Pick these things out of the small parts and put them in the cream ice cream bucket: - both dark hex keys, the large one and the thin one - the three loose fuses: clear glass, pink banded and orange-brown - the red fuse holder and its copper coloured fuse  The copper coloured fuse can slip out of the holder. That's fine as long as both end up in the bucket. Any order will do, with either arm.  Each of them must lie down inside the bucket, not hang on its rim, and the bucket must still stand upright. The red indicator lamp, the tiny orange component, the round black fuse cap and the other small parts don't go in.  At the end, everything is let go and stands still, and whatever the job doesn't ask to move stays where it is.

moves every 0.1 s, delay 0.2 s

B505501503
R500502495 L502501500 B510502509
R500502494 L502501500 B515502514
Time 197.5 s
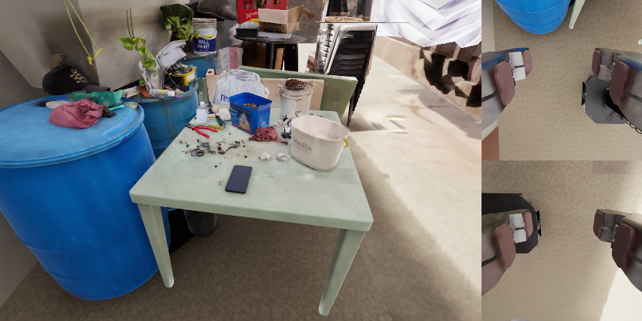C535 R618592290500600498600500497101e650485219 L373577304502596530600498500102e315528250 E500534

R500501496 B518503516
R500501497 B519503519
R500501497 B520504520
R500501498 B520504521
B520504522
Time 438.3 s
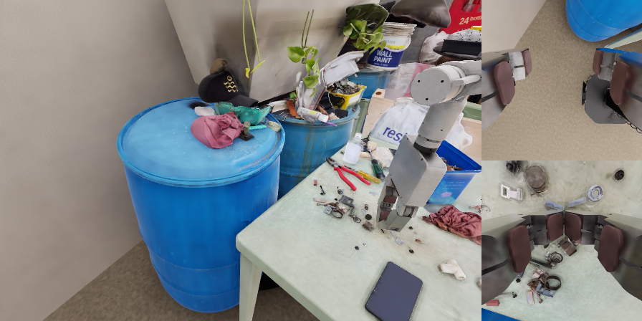C534 R611640370500600501472501404012e636499298 L372575306502596529600498499102e314526253 E500534

R497500500500502500500
R497500500
R499501500
R500502500
R500502500
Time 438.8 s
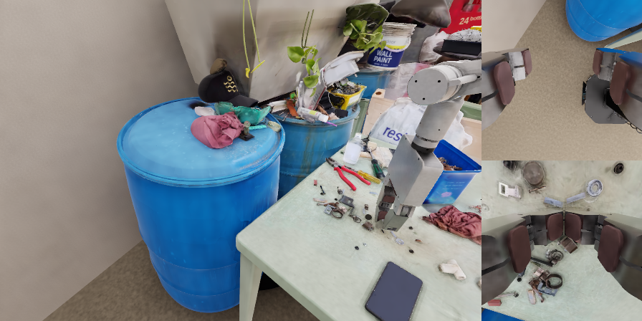C534 R609640370500600501469501405012e635499298 L372575306502596529600498499102e314526253 E500534

R500503500
hold
hold
hold
hold
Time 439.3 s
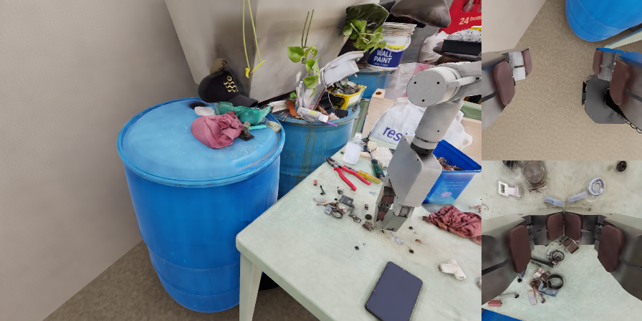C534 R609641370500600501469501405012e635499298 L372575306502596529600498499102e314526253 E500534

R501500500
R502500500
hold
R500501500
R500503500
R501502500
R500502499
R500501500
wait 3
R501500495
R501500491
R501501493
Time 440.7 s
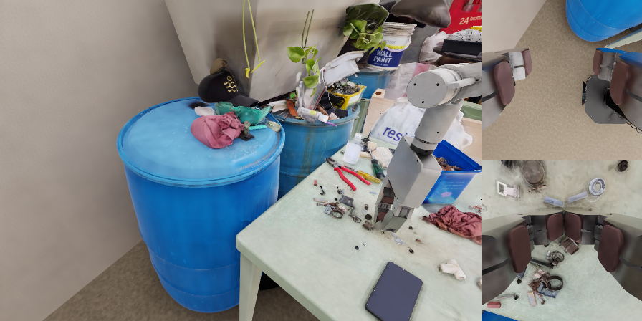C534 R609642370500600501469501405012e635499298 L372575306502596529600498499102e314526253 E500534

R499501494500501500500
R498500493500502500500
R498500491500505500500
R498500491500507500500
R499501494500504499500
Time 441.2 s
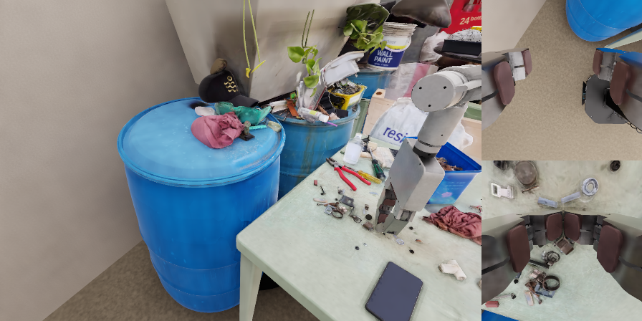C534 R609642367500600502467502406012e635497296 L372575306502596529600498499102e314526253 E500534

R498501494500503499500
R497500492499506500500
R498500493499505500500
R497501494500505500500
R496501492500507500500
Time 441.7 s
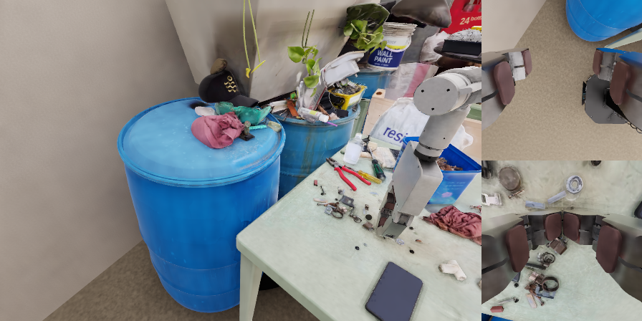C534 R608642364500600502457502410012e634495294 L372575306502596529600498499102e314526253 E500534

R497500493500505500500
R496500494500505500500
R495500493500507500500
R496500493500506500500
R496500493500506500500
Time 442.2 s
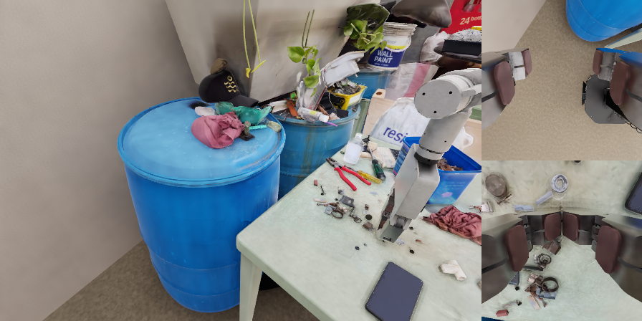C534 R606642361500600502447502415012e633493292 L372575306502596529600498499102e314526253 E500534

R495500493500507500500
R496500494500506500500
R496501494500506500500
R495501492500508500500
R496500493500507500500
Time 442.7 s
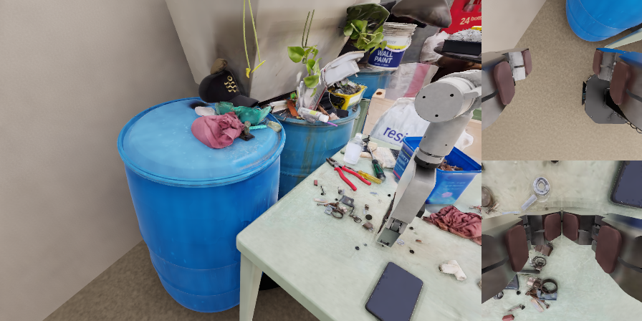C534 R604642357500600501438501422012e630491290 L372575306502596529600498499102e314526253 E500534

R496500494500506500500
R495500494500507500500
R495500494500506500500
R495500494500505500500
R496500495500505500500
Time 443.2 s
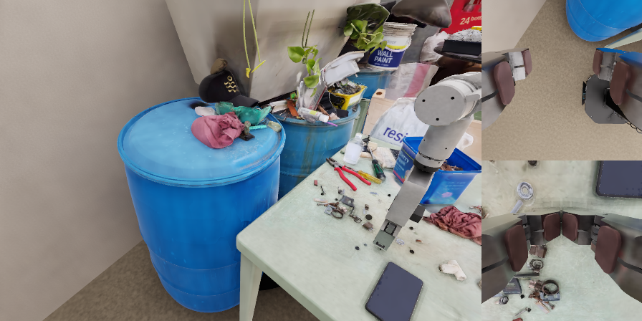C534 R601642354500600502428501431012e628488288 L372575306502596529600498499102e314526253 E500534

R496500495500505500500
R497501496500504500500
R497501496500504500500
R497500497500504500500
R497500497499503500500
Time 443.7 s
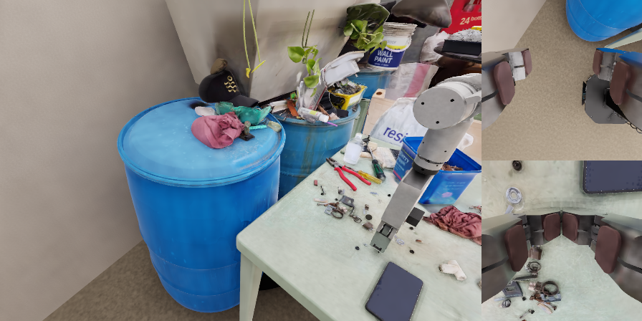C534 R599642352500600502423501437012e626487287 L372575306502596529600498499102e314526253 E500534

R498500497499503500500
R498501497
R498501497500502500500
R499500498
R499500499500502500500
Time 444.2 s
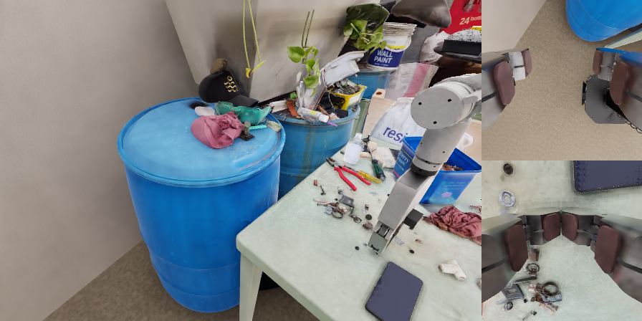C534 R597642350500600501419501442012e624486287 L372575306502596529600498499102e314526253 E500534

R498501498e493497498
R498501497500502499500e492497498
R499500498
R498500498500502500500
R498500498
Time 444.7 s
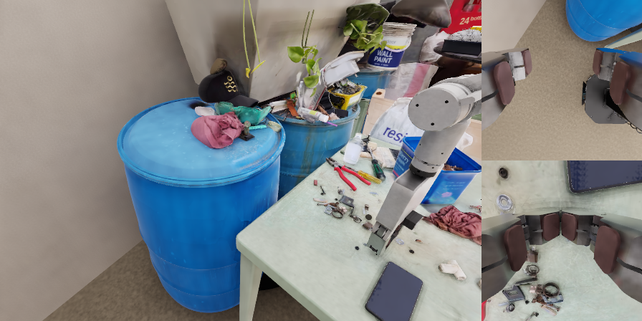C534 R597642349501600501417501445012e622485286 L372575306502596529600498499102e314526253 E500534

R499500498500502500500
R499501498
R498501498500502500500
R499501498
R499500498
